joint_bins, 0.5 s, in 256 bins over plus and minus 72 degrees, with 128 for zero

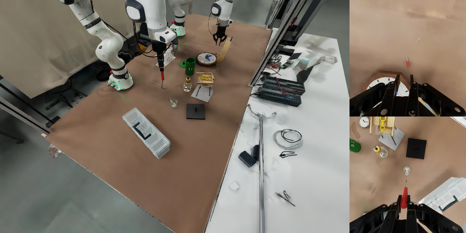R joints 15 -22 -20 -128 -7 108 -34, 447 -564 359, 0 0 -100, 57 -82 0, 16. L joints -37 21 14 -118 -7 137 -120, 547 296 121, -1 0 -100, 98 22 -1, 28. Camera 852 -1125 857, -29 49 -82, 88 48 -2

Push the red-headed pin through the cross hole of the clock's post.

128 128 128 128 128 128 128 0 128 139 129 128 122 137 116 81
